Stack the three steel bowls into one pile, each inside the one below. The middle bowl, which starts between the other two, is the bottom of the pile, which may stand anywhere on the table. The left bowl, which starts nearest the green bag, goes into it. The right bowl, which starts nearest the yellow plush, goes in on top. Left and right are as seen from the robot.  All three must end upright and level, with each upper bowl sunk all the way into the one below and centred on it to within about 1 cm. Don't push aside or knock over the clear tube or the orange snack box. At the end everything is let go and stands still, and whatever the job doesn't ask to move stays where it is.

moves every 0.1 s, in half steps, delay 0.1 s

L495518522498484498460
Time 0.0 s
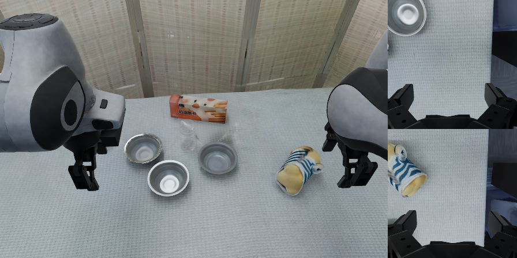C548 R575625332499600500502500400085e577539214 L448624331498600500503500400085e452538213

L491534543495468493460
L483560573491446489460
L482582597486432484472
L480598614482424482486
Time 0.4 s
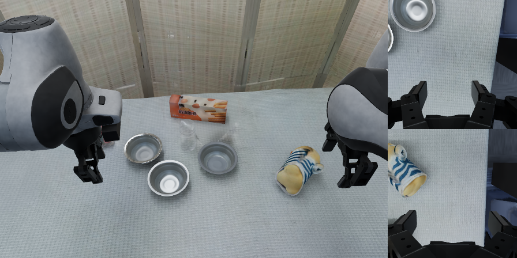C548 R575625332499600500502500400085e577539214 L447626335500600501517501402048e452537218

L479604624480420482500
L479606626480418482500
L481604627480418480500
L481602625482418480500
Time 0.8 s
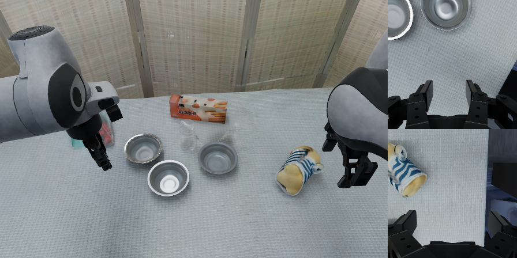C548 R575625332499600500502500400085e577539214 L444639350510600498553493415040e452531241

L479600624482418482500
L477600622484418482500
L479600622484418482500
L480602620484418482500
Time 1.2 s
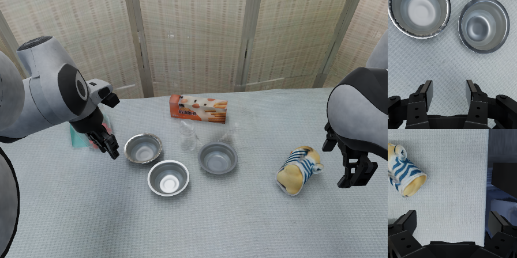C548 R575625332499600500502500400085e577539214 L441651366520598497581482444040e448533265

L480604618484418482500
L480608616484418482500
L480612616486418482500
L486606603486428484500
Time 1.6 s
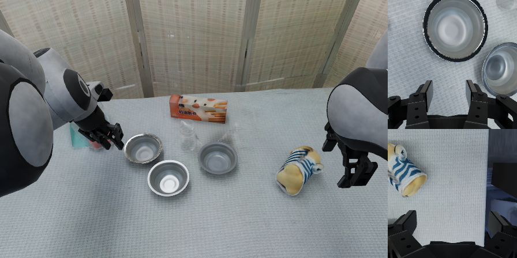C548 R575625332499600500502500400085e577539214 L438664381529596501594472481040e444539283

L489598589488436486500
L496580566489450489500
L500562548493462491500
L502540530495474493500
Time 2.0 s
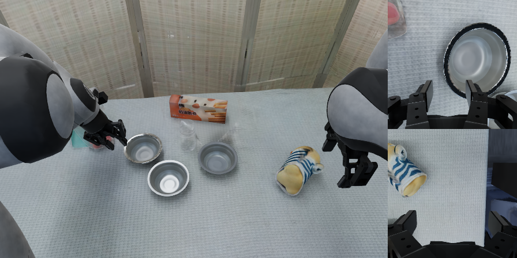C548 R575625332499600500502500400085e577539214 L436676392534594506593466510040e442547296

L504522521498484496500
L504514517498490498500
L504510515498492498500
L505512513498492498500
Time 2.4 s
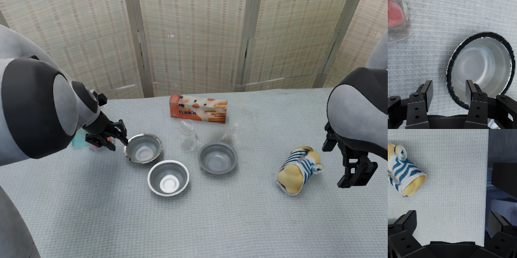C548 R575625332499600500502500400085e577539214 L436679394535594507592465516040e441549299

L505512511498494498500
L505514509
L503514506
L501510506
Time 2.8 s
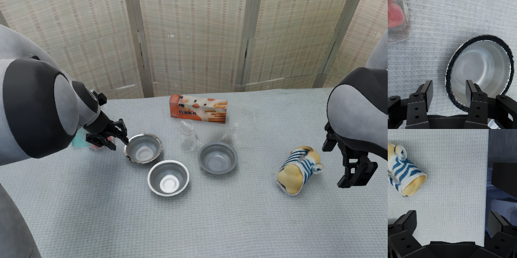C548 R575625332499600500502500400085e577539214 L437679394535593507592464518040e441549299

L502504504
hold
hold
L500496500
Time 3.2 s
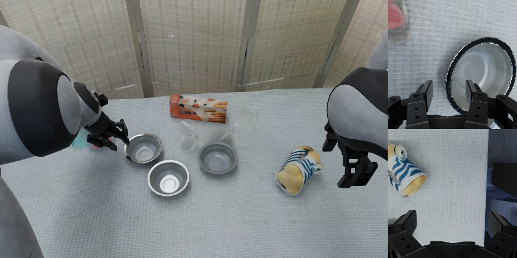C548 R575625332499600500502500400085e577539214 L437681395535593507591464519040e441551301

L500496498
L500498496
L500498496
L500498496
L500498496
L500498496
L500498496
L511524493
L523552491
L527566489
L529574489
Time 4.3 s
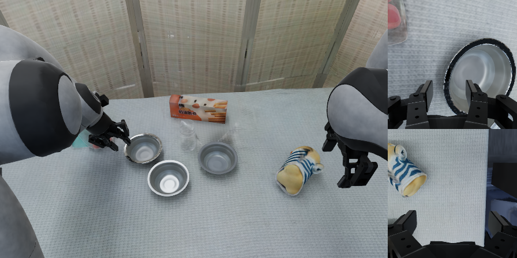C548 R575625332499600500502500400085e577539214 L438683395535593508591464520040e441551302

L519562494
L510546497
L502528500
L498514502
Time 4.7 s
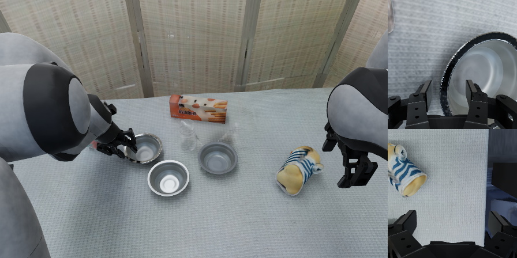C548 R575625332499600500502500400085e577539214 L442691394535593507591464521040e442554305

L498508504
L498506504
L498506504
L498506504
L498506504
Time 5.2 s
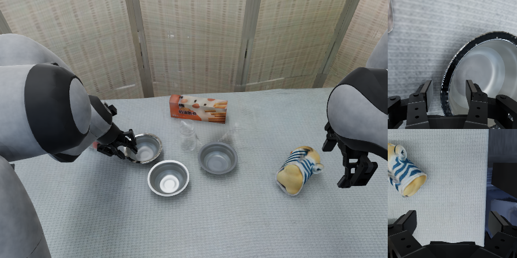C548 R575625332499600500502500400085e577539214 L442691394535593507591464520040e442555305

L498506502
L498506502
L498504502
L498502504
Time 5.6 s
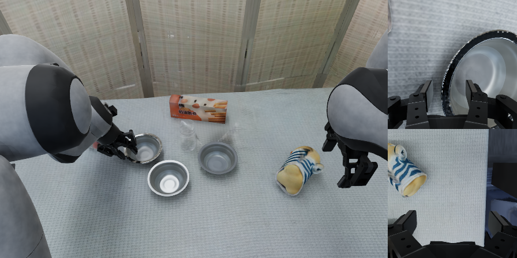C548 R575625332499600500502500400085e577539214 L442692394535593507591464519040e442555306

L498500504
hold
hold
hold
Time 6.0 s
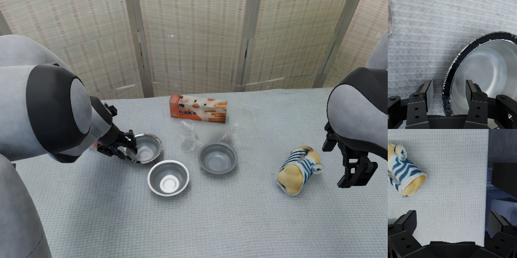C548 R575625332499600500502500400085e577539214 L442692394535593507591464519040e442555306

hold
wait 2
R500500500500500500460 L502500498500500500460
R500500500500500500460 L502500498500500500460
R500500500500500500460 L502500498500500500461
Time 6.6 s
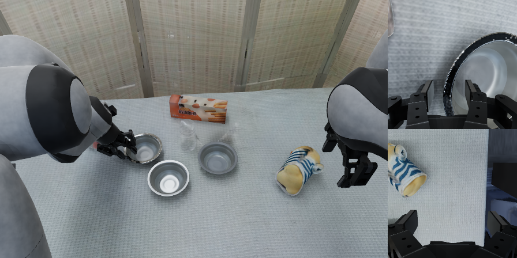C548 R575625332499600500502500400075e577539214 L441692394535593507591464519032e442555306

R500500500500500500472 L502500498500500500476
R500500500500500500487 L502500498500500500490
L498500498500500500493
L498500498500500500493
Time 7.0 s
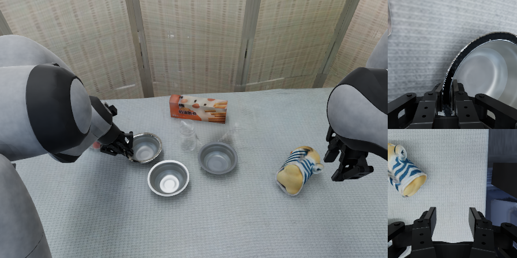C548 R575625332499600500502500400040e577539214 L442692395535593507591464519006e442555306

L498498498500500500493
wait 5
R487516521504486502500 L507474491
R475532539505472505500 L512452483
R454558569509452509500 L526416465500500504493
R435584589509436513500 L539384444
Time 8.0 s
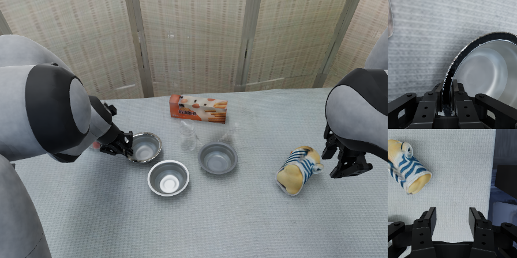C548 R574625336499600503510503401040e578538217 L442691395535593508591464519006e442554304

R423602604508428517500 L563374409495498509493
R421612609506424517500 L577376376493498511493
R422612612506424515500 L590416350492498515493
R426608616508424515500 L596456334492498515493
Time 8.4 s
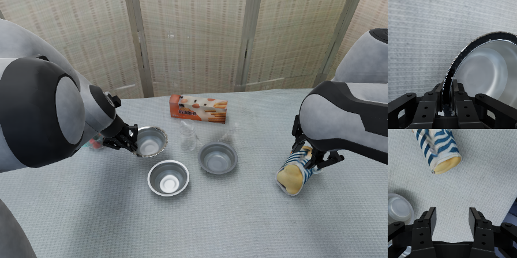C548 R564637349490599509544512411040e581533232 L450676388534594508592465518006e446545293

R428606618510424513500 L580492350494498515493
R431606619510424513500 L563512373496498516493
R434610617511424511500 L537516410497498512493
R436616617513424512500 L521514440499496510493
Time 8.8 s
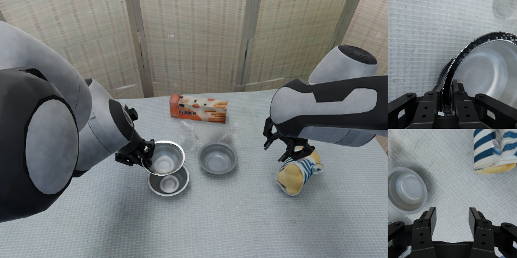C548 R553651363478597509573523436040e578531257 L464675369529595505594470518006e451537280

R438624612513424510500 L506504466499496508493
R439632606515424510500 L502496480501494506493
R447624586513434508500 L501492488502496504493
R454612569511444507500 L501490488
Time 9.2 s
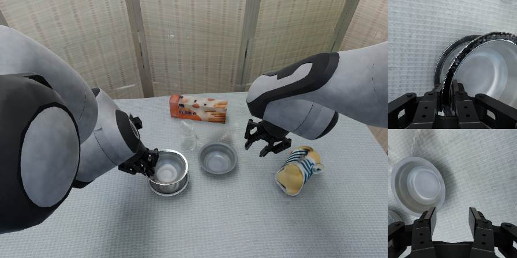C548 R544667377469595506590531471040e569537279 L465677365527596505594472518006e452536279

R466586546507460507500 L503490488
R478560532507472507500 L503490488
R489532521505484507500 L503490488
R494514515503492504500 L501490488
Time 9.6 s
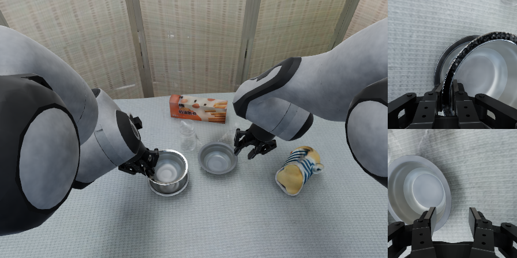C548 R539680382466594502594534492040e564544293 L465677364527596505594473519006e452536278

R497506512 L499494492
R495504507 L497496496
R495506505 L496500500
R498506504 L496502502
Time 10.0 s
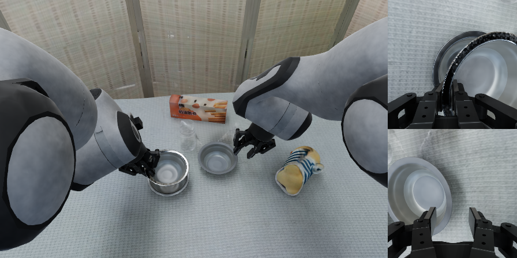C548 R538680383465594502594535494040e564545294 L466676363526596506594473519006e453535276

R500506504 L496504503
R500506504 L498504504
R500506504 L498504504
R500506504 L500504504
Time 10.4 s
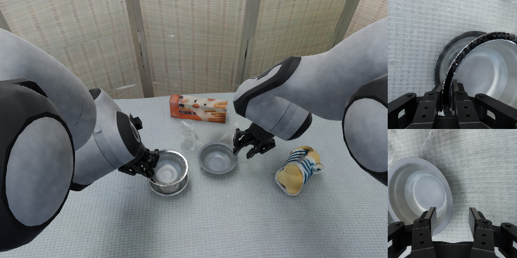C548 R538680384464593502593536495040e564545295 L465675363526596506594474519006e453535276

R498504502 L502504502
L502504502
L502504502
L502504502
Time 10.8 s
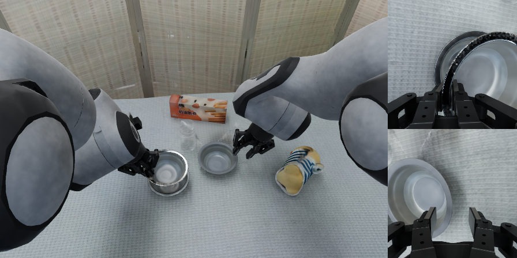C548 R538681384464593502593536495040e564546295 L465675363526596506594474519006e452535276

L502504502
R492514501 L502518504
R486528502 L500530504
R482538502 L500538504
R483544504 L499540506
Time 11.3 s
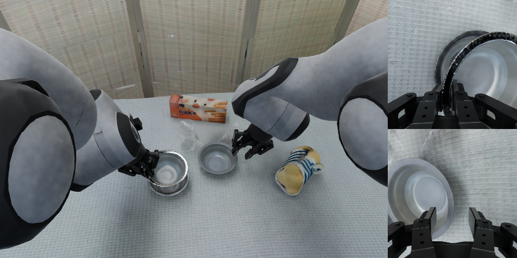C548 R537682384464593502593536494040e563546296 L465677362525597505595474520006e453536276

R485540506 L503536508
R489532507 L505530511
R491524509 L507524513
R493520507 L508520515
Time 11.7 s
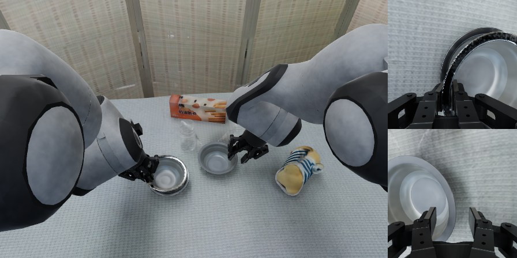C548 R534688384464593501593536494040e562549300 L464681362524597504595476520006e453537280

R493518507 L508518515
R493518505 L508518517
R495516505 L508516517
R497510506 L508514517
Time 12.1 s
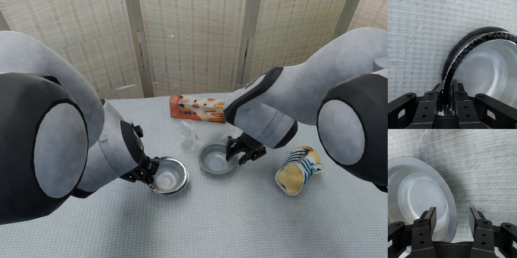C548 R533691384464593501593536494040e561551301 L464683361524597504595476520006e453538281

R499506506 L508510515
R502502504 L508508515
R502500504 L508506515
L506506515
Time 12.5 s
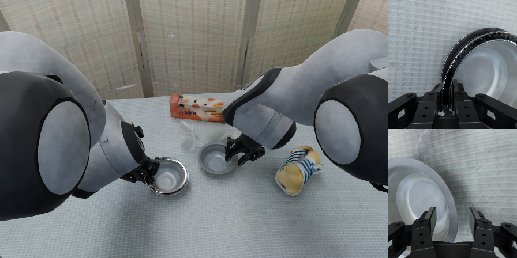C548 R533691384464593501593536494040e561551302 L464684362524597505595476520006e453538282

L505506513
L503506508
L499504506
hold
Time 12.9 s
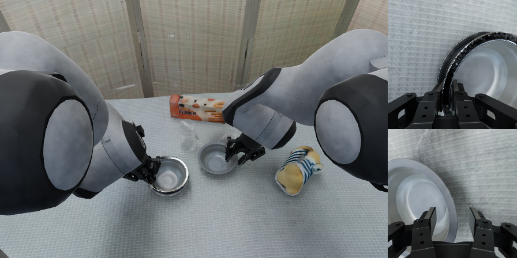C548 R533691385464593502593536494040e561551302 L465685363526597506595474519006e453539284

hold
hold
hold
hold
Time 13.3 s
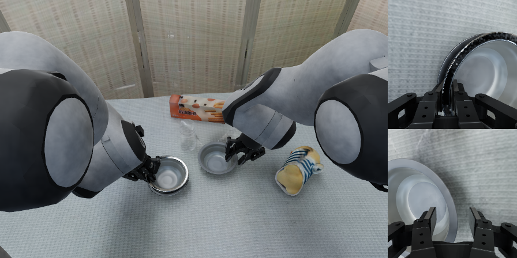C548 R533691385464593502593536495040e561551302 L465685364526596506595474519006e453539284

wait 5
R500500500500500500460 L500498498500500500533
R500500500500500500460 L500498498500500500533
R500500500500500500463 L500498498500500500533
R500500500500500500478 L500498496498500500522
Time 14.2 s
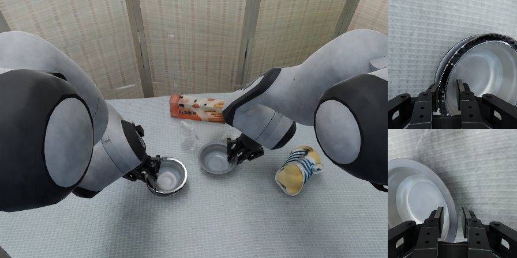C548 R533691385464593502593536494016e561551302 L465685364526596506594474519024e453539284

R500502500500500500490 L500498496498500500510
R502502496500500500491 L500498496
R505504495498500500493 L500498496
R502500496500500500493 L500498496
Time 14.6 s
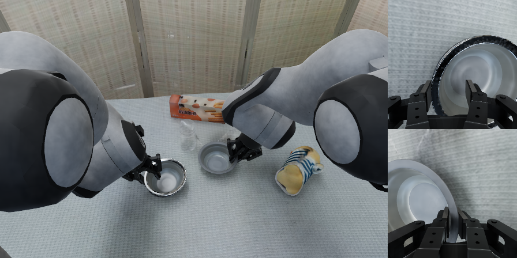C548 R533692385464593502593536495008e561552302 L465685364526596506594474519040e453539284

R502500496500500500493 L500498496
L500498496
L500498496
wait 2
L484484496
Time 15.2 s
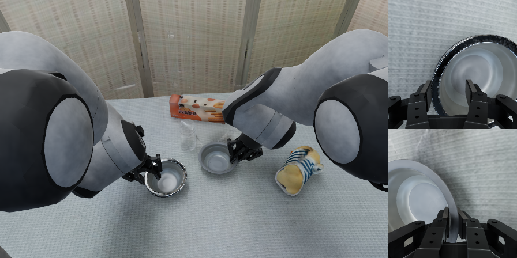C548 R533692385464593502593536495008e561552302 L465685363526596505594473519040e453539284

L470470496
L455478493
L447486492
L463514494
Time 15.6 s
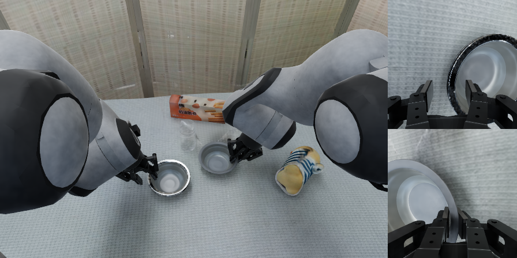C548 R533692385464593502593536495008e561552302 L462684363526596504594473520040e452539283

L481538492
R489476491 L495538493
R478454485 L502534496
R455426474498500498493 L502526502
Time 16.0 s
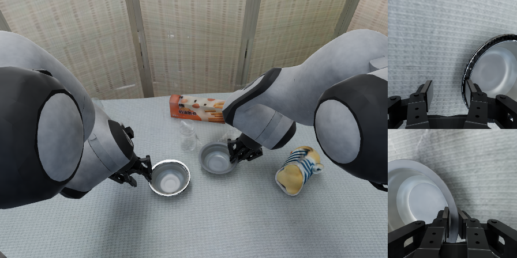C548 R533692385464593502593536495008e561551302 L458685362527596503594473520040e451539284

R433398468498500496493 L502518504
R412386457499500492493 L494492503
R401384448499500492493 L486470502
R396402441499502490493 L472438499
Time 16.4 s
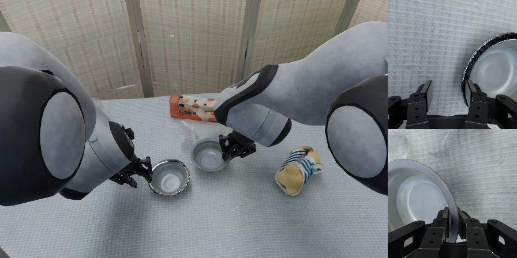C548 R524681382465594502594535495008e560546295 L458686362526596503594473520040e451539284

R397420437497502490493 L456406495
R395450437497502490493 L443382487
R394472441497502490493 L436370480
R405496450499502490493 L431372474
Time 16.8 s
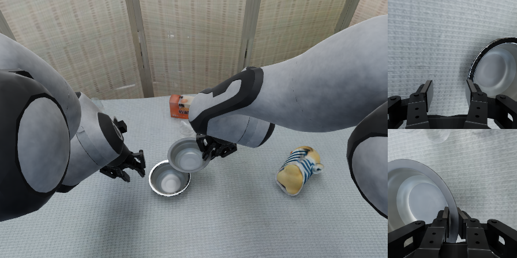C548 R507671373468595501595532495008e557541285 L452677363526596504595473519040e450536277

R418512462499502490493 L429382469
R444518477501502490493 L435402468
R463522492501504492493 L443420469
R481518504501504492493 L465448476
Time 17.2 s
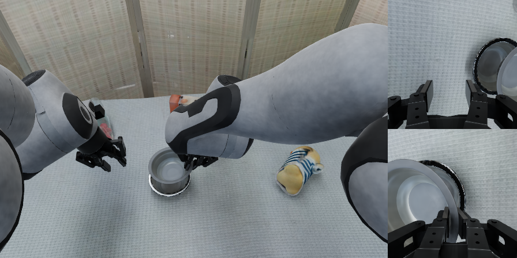C548 R495672365470596500595530496008e554541283 L442661361527596505594472518040e448532264

R491510511501504494493 L482470482
R494502513503504494493 L496486485
R494496515 L499492488
R492494515 L501494490
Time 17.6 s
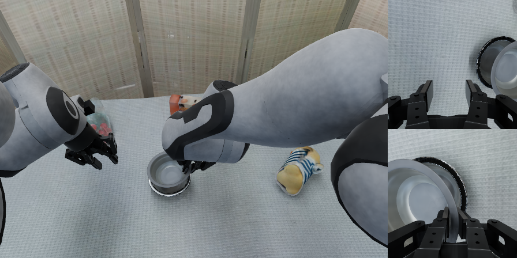C548 R494675364472596500596528495008e553542284 L439656359527596505594473519040e447531260

R492496513 L501492492
R493496511 L503494494
R493496511 L503496494
R495498509 L502498496
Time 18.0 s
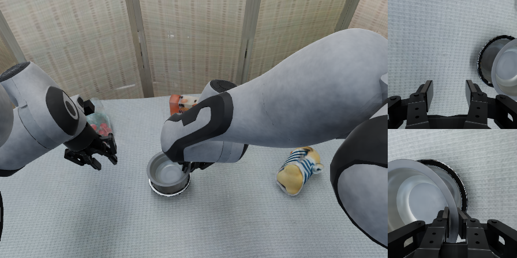C548 R493674365473596502596527495008e552542284 L438656359526596505594474520040e447531259

R497500508
R500504504
R502504500
hold
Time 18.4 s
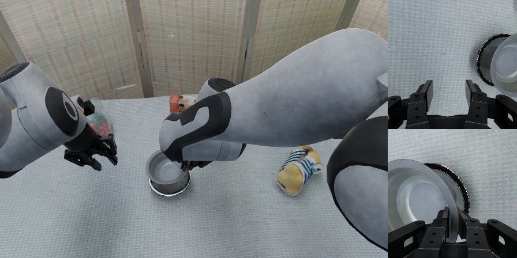C548 R493674366473596502596527494008e552542284 L439655358526596505594474519040e448531258

hold
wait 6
R500512496
R500526496
R501534494
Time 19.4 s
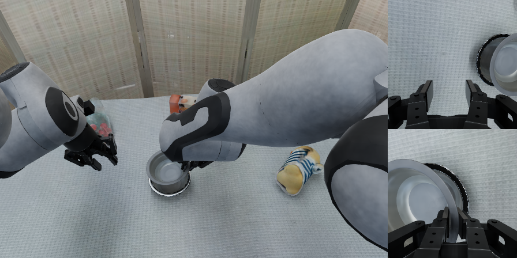C548 R493675366474596502596526494008e552543285 L439655358526596505594473520040e448531258

R500540496
R500538498
R498534500
R498528502
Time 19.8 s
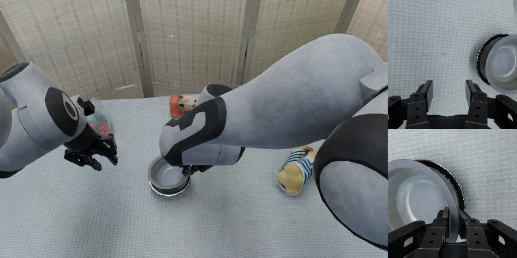C548 R494679365475597501597525494008e550544287 L439655358526596505594473520040e448531258

R498526502
R498524502501500506493
R498520502501500506493
R498514504501500506493
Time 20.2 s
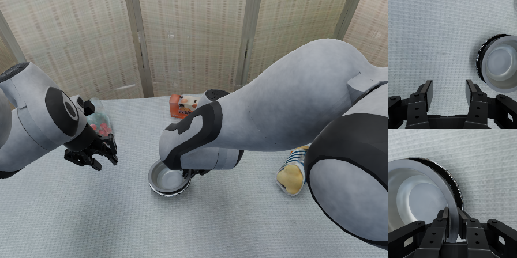C548 R494682364476597501597524494008e549545288 L439655358526596505594474520040e448531258

R497508506503500506493
R497506508503500506493
R497504506503500506493
R497504506
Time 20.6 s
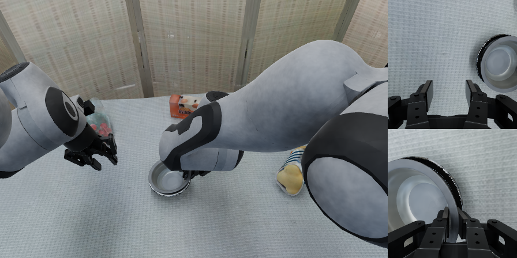C548 R494683364475597501597525494008e549546289 L439655358526596505594474520040e448531258

R500504504
R502504502
hold
hold
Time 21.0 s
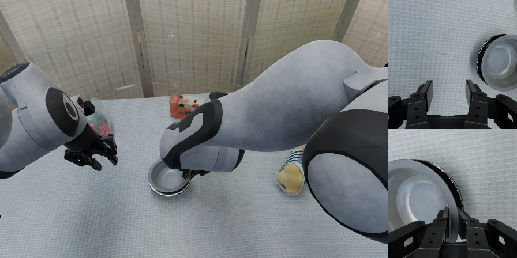C548 R493684365473596502596527494008e549546289 L439656358526596505594474520040e448531258

hold
hold
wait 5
R500500498500500498533
R500500498500500498533
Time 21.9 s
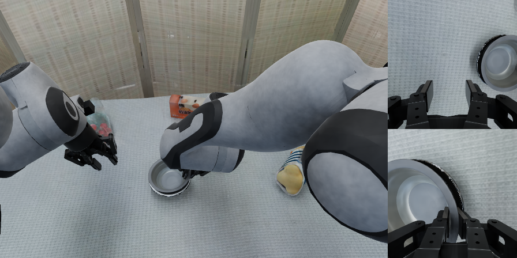C548 R493684365473596502596527495008e549546290 L439656358526596505594474520040e448531258

R500500498500500498533
R500500498498500498521
R500500498498500498509
hold
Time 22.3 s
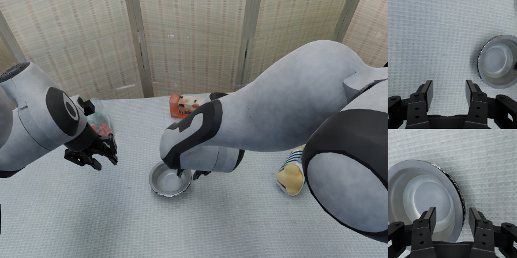C548 R493684365473596502596527495041e549546290 L439656358526596505594474520040e448531258

hold
hold
hold
hold
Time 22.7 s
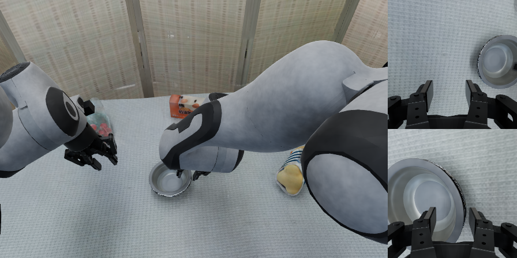C548 R493684365473596502596527495041e549546289 L439656358526596505594474520040e448531258

hold
hold
R514482500
R529464497
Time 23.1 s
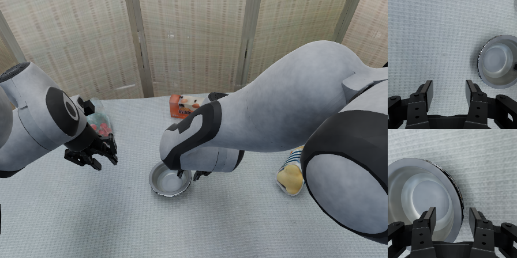C548 R494684365474597501596526494041e549546289 L439656358526596505594474520040e448531258

R545472497
R555482494
R544512489
R528538485
